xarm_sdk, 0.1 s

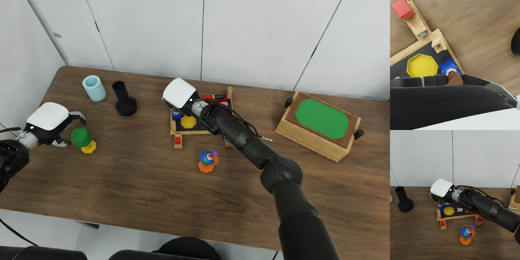R 542 125 65, 7 20 -98, 33 92 21, 20, tips -54 134 169, -51 171 164, -39 119 98, -57 126 97, -77 128 95. L 378 410 110, 5 -31 -95, 90 -40 17, 63, tips 61 110 172, 56 195 164, 41 124 102, 57 127 101, 77 129 98. Camera 37 -9 846, 48 6 -88, 13 -99 0
right.set_servo_cartesian([542.3, 125.0, 65.4, 167.9, 0.1, 160.3])
right.set_gripper_position(179)
right.move_thumb(-54.2, 133.7, 168.5)
right.move_index(-51.4, 170.6, 164.5)
right.move_middle(-39.4, 119.3, 98.1)
right.move_ring(-56.6, 125.6, 97.3)
right.move_little(-76.6, 127.9, 94.6)
left.set_servo_cartesian([378.4, 410.5, 109.6, 169.6, 15.1, 63.3])
left.set_gripper_position(568)
left.move_thumb(60.8, 110.1, 172.1)
left.move_index(55.8, 195.3, 163.8)
left.move_middle(41.3, 124.1, 101.8)
left.move_ring(56.7, 126.6, 100.5)
left.move_little(77.2, 128.8, 98.1)

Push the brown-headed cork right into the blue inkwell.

right.set_servo_cartesian([541.6, 124.6, 58.1, 167.9, 0.0, 160.1])
right.set_gripper_position(0)
right.move_thumb(-54.3, 133.3, 168.7)
right.move_index(-51.4, 170.5, 164.5)
left.set_servo_cartesian([378.4, 410.3, 109.8, 169.6, 15.1, 63.2])
left.set_gripper_position(644)
left.move_thumb(60.8, 110.5, 172.1)
